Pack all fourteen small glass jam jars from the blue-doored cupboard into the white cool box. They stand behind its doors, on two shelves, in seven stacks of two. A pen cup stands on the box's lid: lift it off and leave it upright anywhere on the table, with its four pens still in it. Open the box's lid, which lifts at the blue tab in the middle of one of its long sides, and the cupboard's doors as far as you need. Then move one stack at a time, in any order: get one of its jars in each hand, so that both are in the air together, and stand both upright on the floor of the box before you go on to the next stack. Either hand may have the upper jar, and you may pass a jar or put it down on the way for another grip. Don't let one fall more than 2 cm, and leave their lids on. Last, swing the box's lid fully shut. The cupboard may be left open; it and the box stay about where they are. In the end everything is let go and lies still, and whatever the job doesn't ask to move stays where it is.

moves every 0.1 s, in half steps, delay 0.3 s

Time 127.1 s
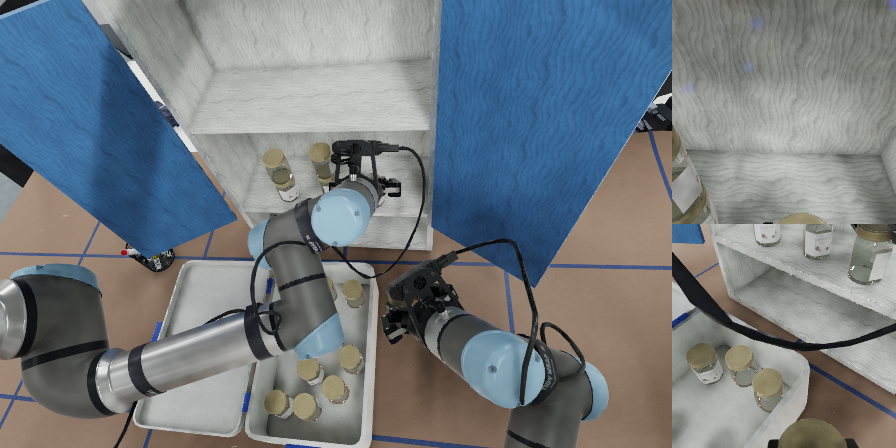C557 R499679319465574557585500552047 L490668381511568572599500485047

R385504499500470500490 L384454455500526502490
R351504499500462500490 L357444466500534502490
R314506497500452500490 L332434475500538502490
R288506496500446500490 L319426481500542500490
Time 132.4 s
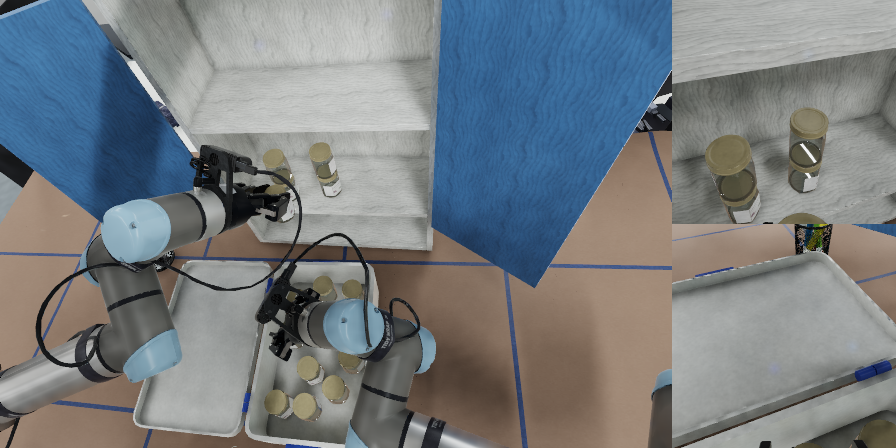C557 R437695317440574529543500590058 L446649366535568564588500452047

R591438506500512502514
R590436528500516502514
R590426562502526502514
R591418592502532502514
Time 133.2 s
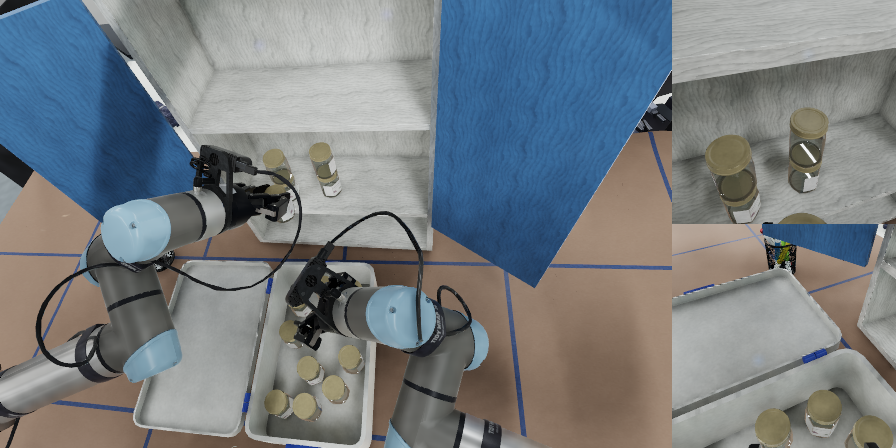C557 R456679320442574535552500585072 L446649366535568564588500452047

R605382661504552504500
R601386655504550504500
R590400635502544504500
R578412618502538504500
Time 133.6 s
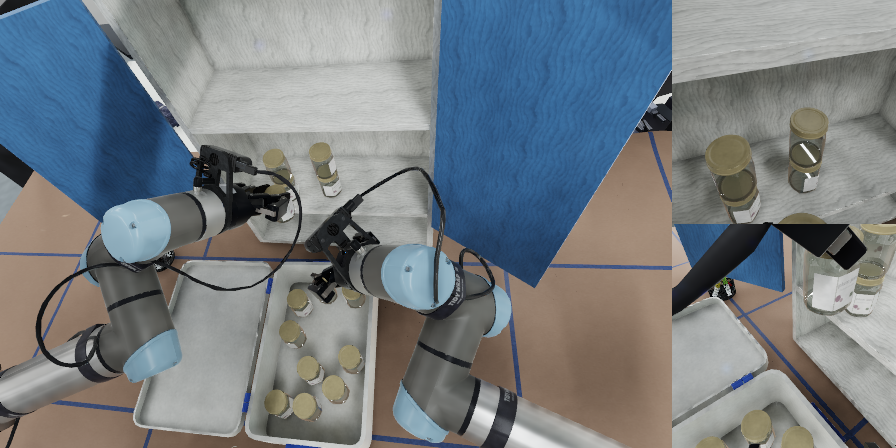C557 R468667338450573547569500573072 L446649366535568564588500452047

R561432590502530502500
R546450567502522502500
R531470545502514500500
R519482528500508500500
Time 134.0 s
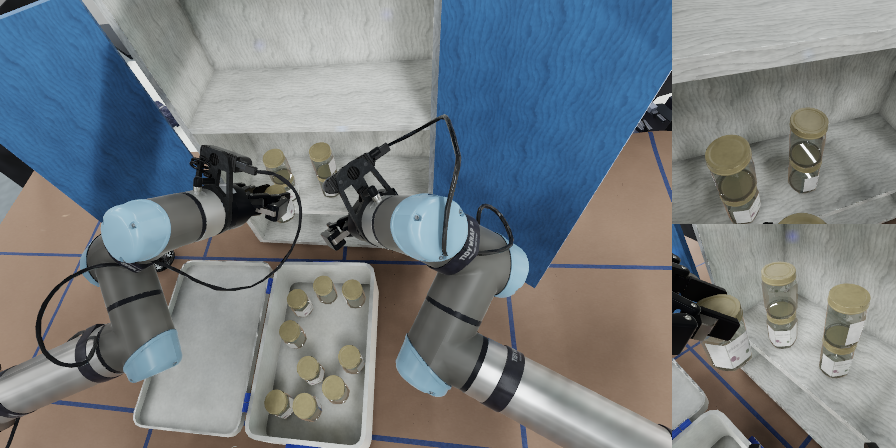C557 R479655355459571556581500559072 L446649366535568564588500452047

R512490515
R507494509
R505496506
R504498504
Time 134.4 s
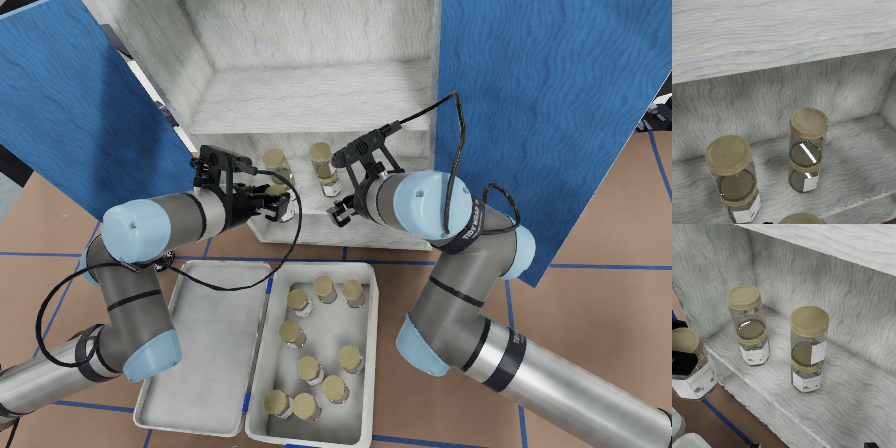C557 R482650361462571560585500553072 L446649366535568564588500452047

R504498502
hold
hold
hold
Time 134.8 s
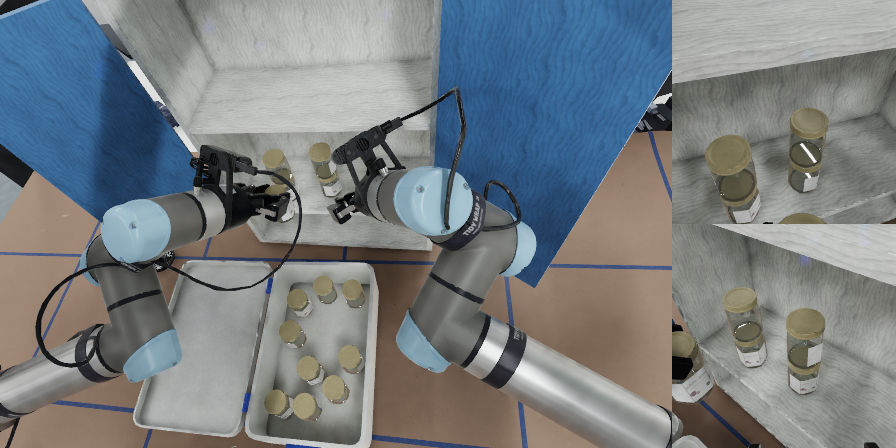C557 R483650362463571560585500552072 L446649366535568564588500452047

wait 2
L503506494
L509510487
L520528467500502500490
L534544448500506500490
L553568417500508500490
L568588395500510500490
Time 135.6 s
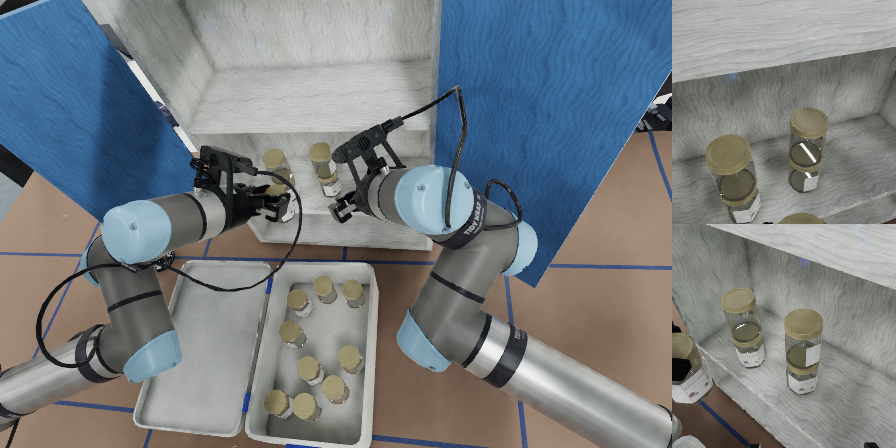C557 R483649362463571560585500552072 L446650366535568564588500452047

L582608372500512500490
L592620354500514500490
L592622353500514500490
L590620355500514500490
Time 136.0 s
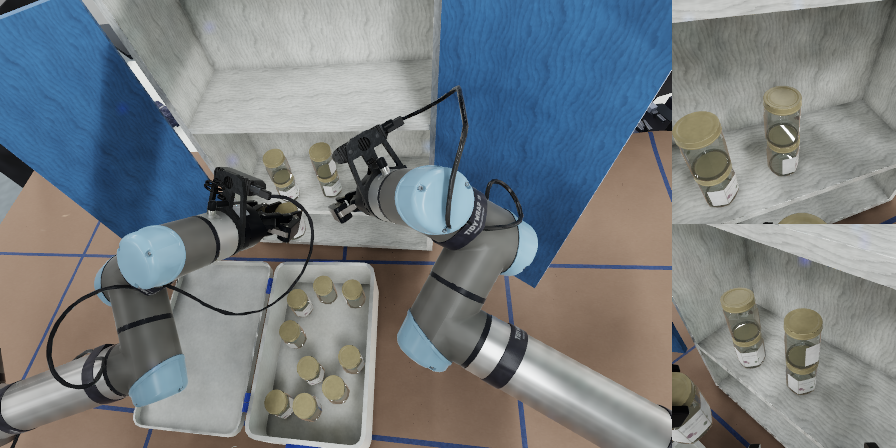C557 R483649362463571560585500552072 L451657357537568563586500449047

L580612374500512500490
L570602391500510500490
L553602419500508500490
L539606441
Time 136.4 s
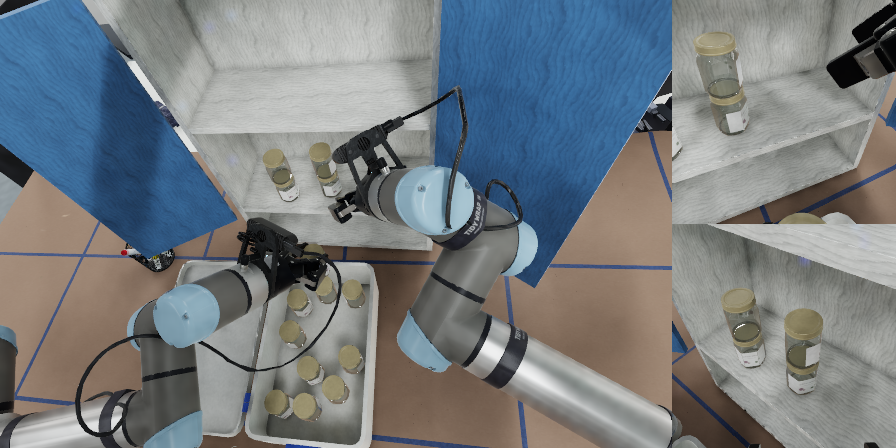C557 R483649362463571560585500552072 L462671341540568561583500445047

L526624463
L515640476
L509642487
L505640491
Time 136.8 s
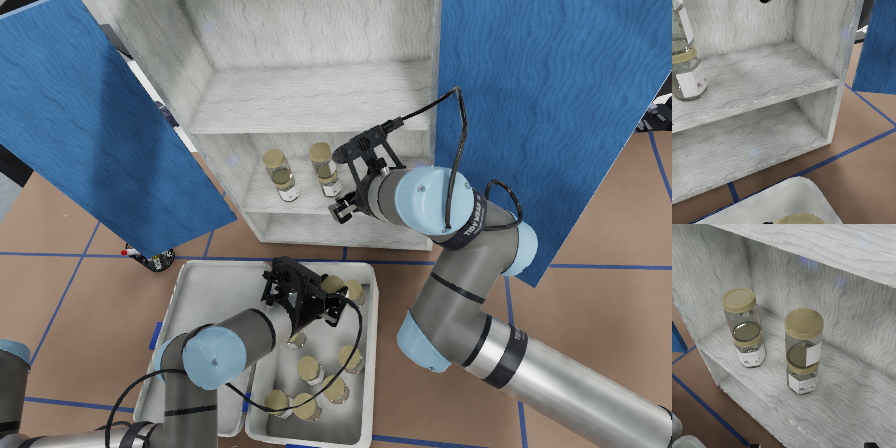C557 R483650362463571560585500552072 L469683330543568560581500442047

L504618496
L502600498
L502578498
L502562498
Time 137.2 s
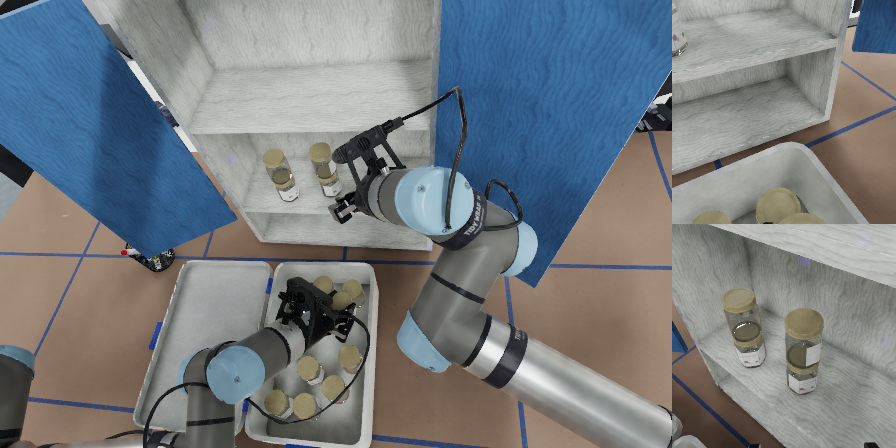C557 R483650362463571560585500552072 L470700328543568559581500441047

L504542498
L504526498
L504514498500500500514
L504506498500500500511
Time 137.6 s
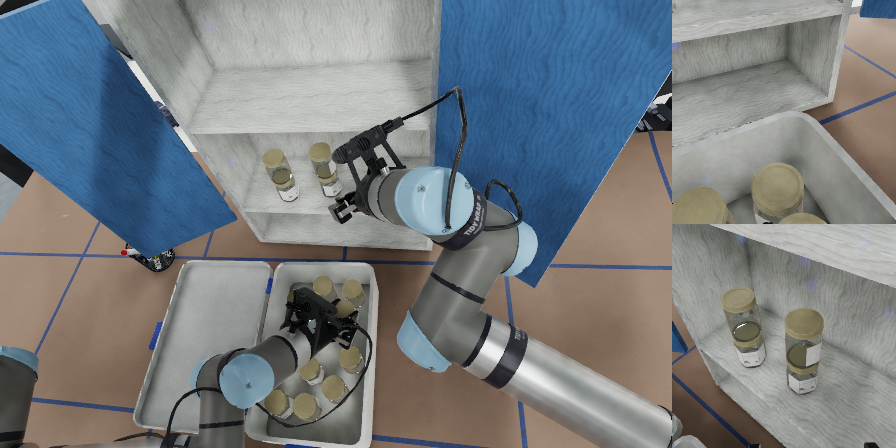C557 R483650362463571560585500552072 L470710328543568559581500441047

L504502498500500500511
L502500498500500500511
L502488498500500500511
L500476498
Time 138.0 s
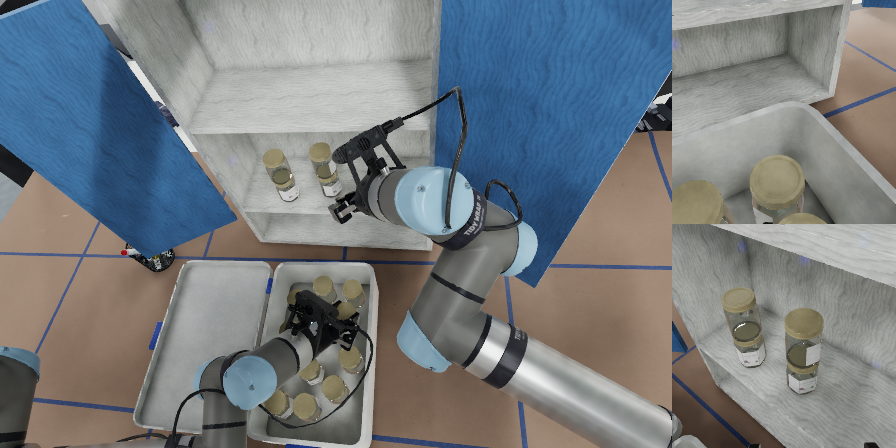C557 R483650362463571560585500552072 L470713328543568559581500441047

L500442498
L498414500
L493392505
L489378511498498500500
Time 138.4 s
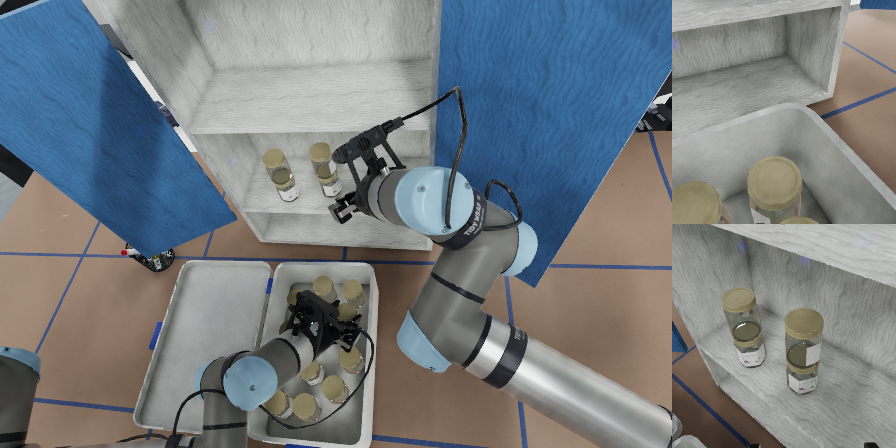C557 R483650362463571560585500552072 L471712328543568559581500441057

L477380529498492500514
L467386544496488500514
L448386570496480502514
L432386594494474503514
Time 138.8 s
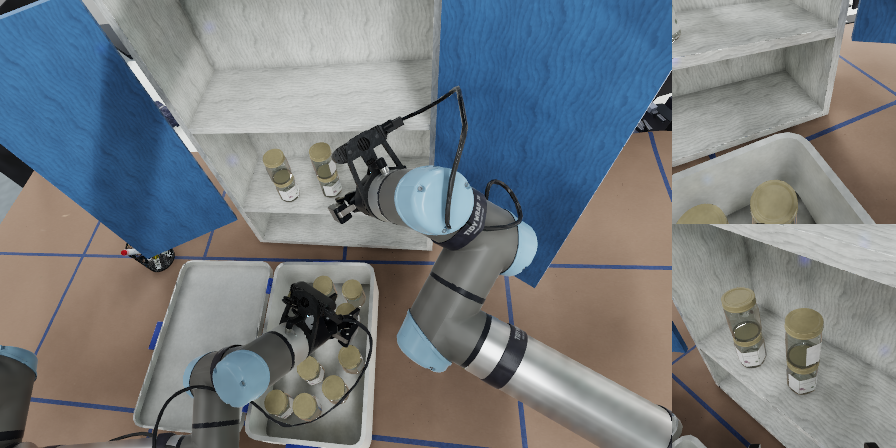C557 R483650362463571560585500552072 L471700328543568559581500441057

L415374621494468503500
L401364640492462503500
L393354651492458503500
L388346660490456503500
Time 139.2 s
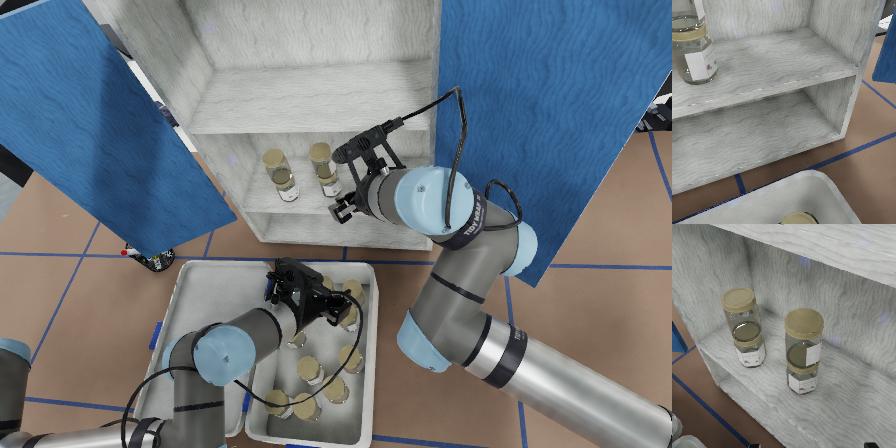C557 R483650362463571560585500552072 L466686335538569561585499447071

L389348658490456503500
L389350654490456503500
L401366636492462503500
L413382619492466503500
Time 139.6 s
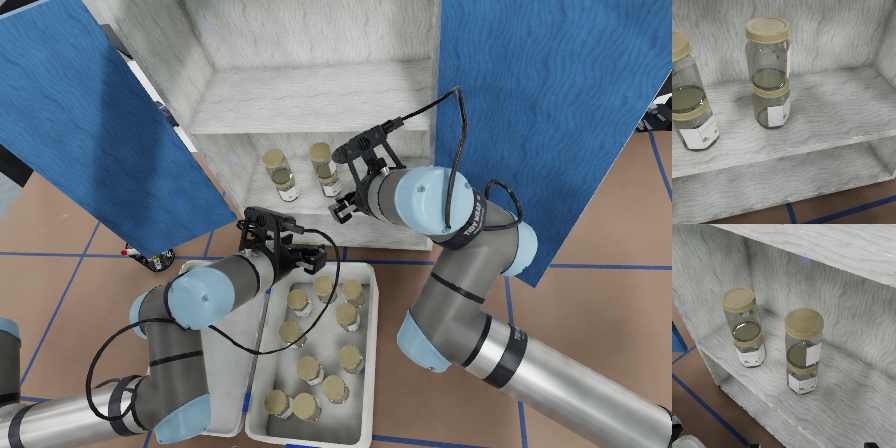C557 R483650362463571560585500552072 L454670353527572564592499462071

L432408590494474503500
L449432568496480502500
L467454544498488502500
L479472527498492500500
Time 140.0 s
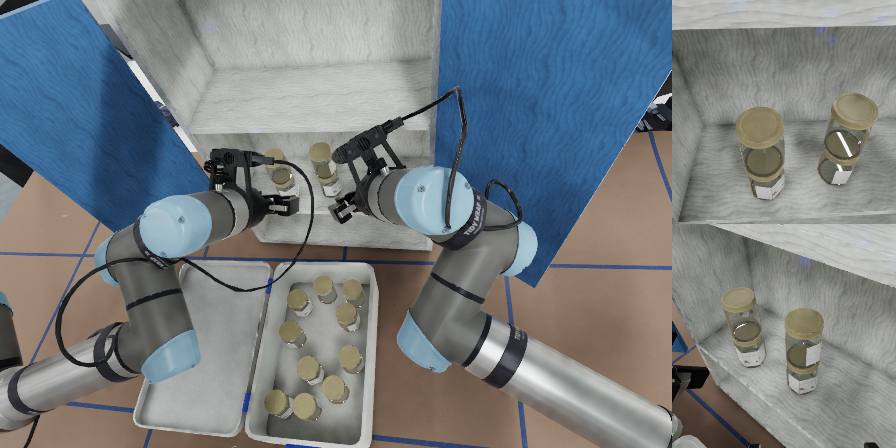C557 R483650362463571560585500552072 L442654370515574565597499478071

L488486516
L491492507
L494496505
L494496503
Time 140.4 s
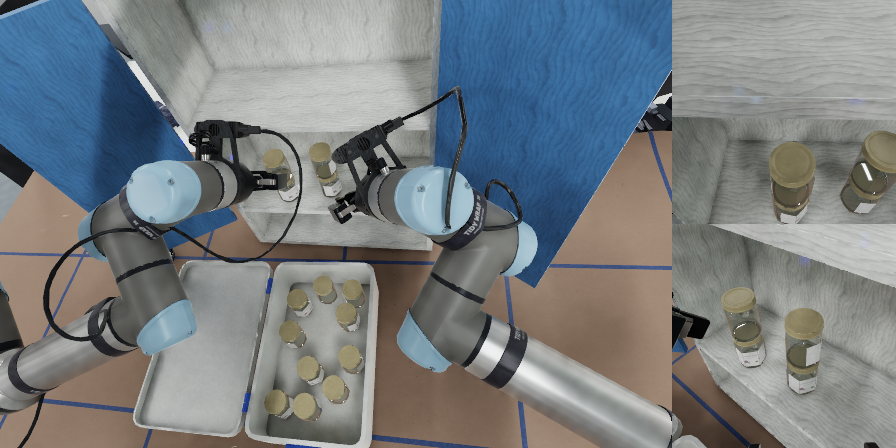C557 R483650362463571560585500552072 L438648376511575565599500484071

L496498502
hold
hold
hold
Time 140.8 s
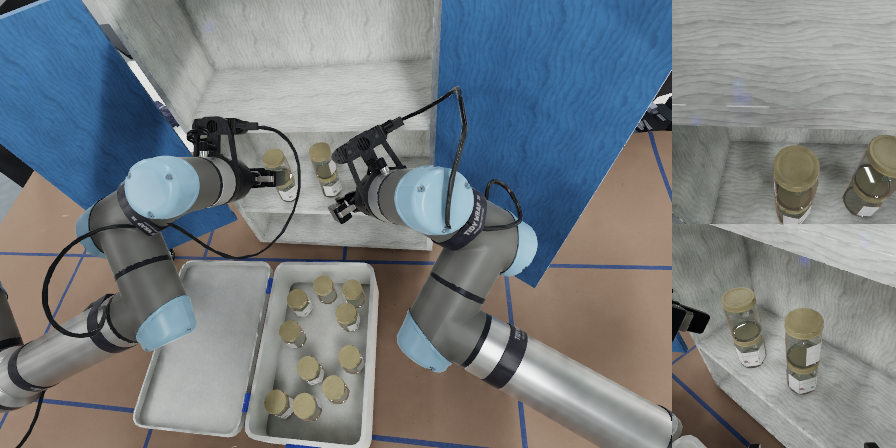C557 R483650362463571560585500552072 L437647377510576565599500485071

hold
L501502508
L502506516
L505514540
L507520562
L511526579
L512530589
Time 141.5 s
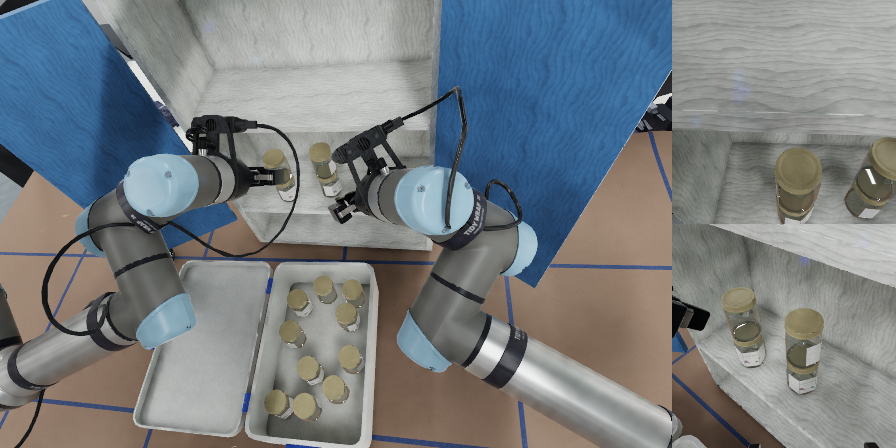C557 R483650362463571560585500552072 L437647378510576565599500485071

L512534585
L511538577
L509536561
L507534547
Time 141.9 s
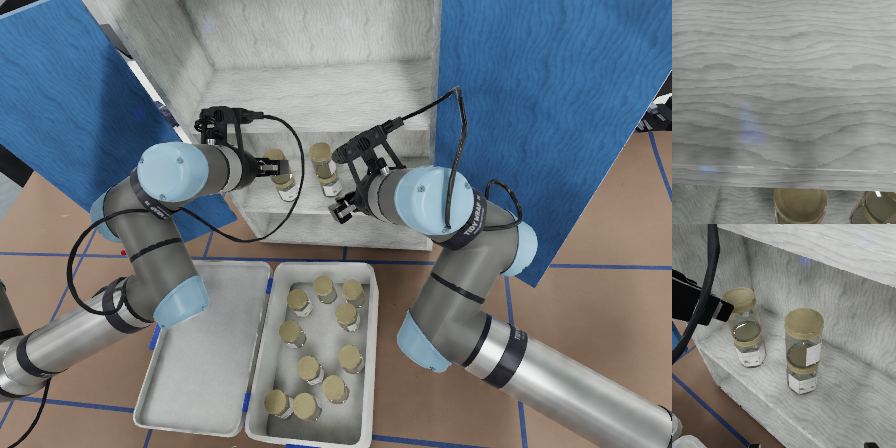C557 R483650362463571560585500552072 L438650386510576565599500485071

L506526532
L504516520
L503510512502500502460
L503504506502500502460
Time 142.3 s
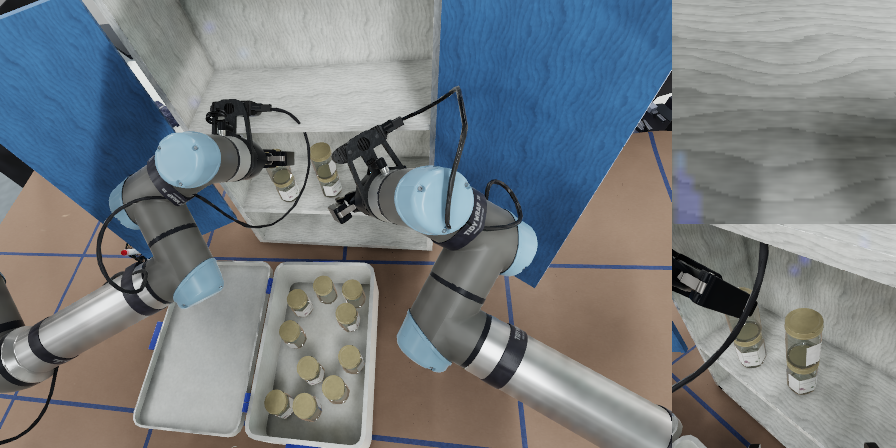C557 R483650362463571560585500552072 L439654394510576565599500485071

L500500504502500502460
hold
L501494492500502500460
L500486484500502500460
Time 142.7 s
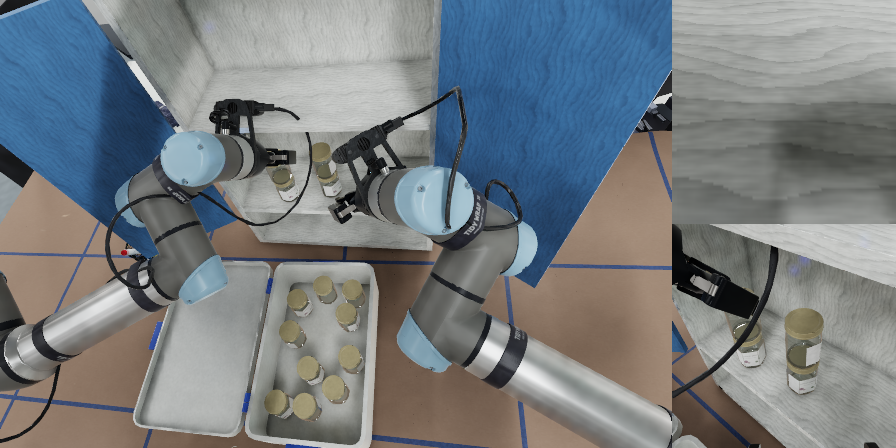C557 R483650362463571560585500552072 L439655396510575565599500485066

L498480462500500500460
L493476440500500500460
R492502503500504500500 L485478409498502500490
R485504506502506500500 L480480381498504500490
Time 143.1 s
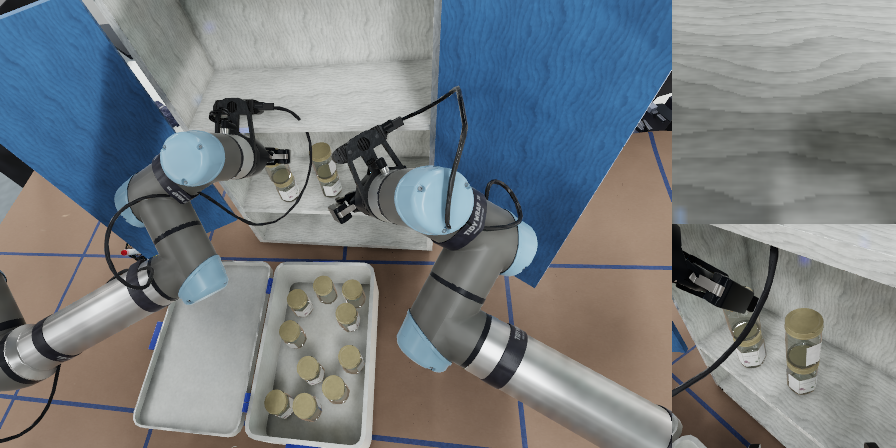C557 R483650362463571560585500552072 L439654396510575565599500485047

R461512515502516500500 L474488362498514500490
R440522519500524500500 L470498348500526500490
R407534531500538500500 L463512333500544500490
R380542538500550500500 L457526322500560500490
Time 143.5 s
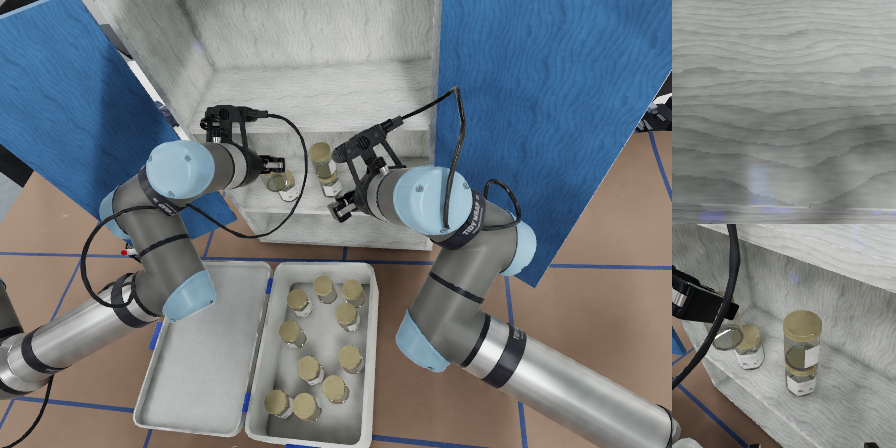C557 R483649362464571561586500551072 L438651386511575565599500484047

R348550548502564500500 L451536302500576500490
R327556554502574500500 L447544285500588500490
R321556555504576500500 L443546271500596500490
R323554553504574500500 L440548263500602500490
